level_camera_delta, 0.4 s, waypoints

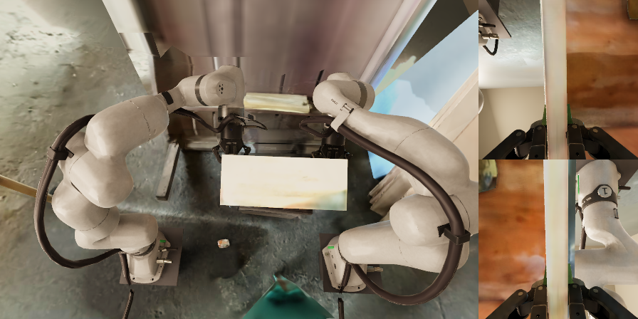R 304 894 346, -5 58 -81, 100 3 -4, 22. L -37 870 356, -1 57 -82, 100 -1 -2, 22. Camera 1490, -1 91 42, 100 1 0

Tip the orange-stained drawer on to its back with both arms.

R503512554468501498478 L502506562470503501479
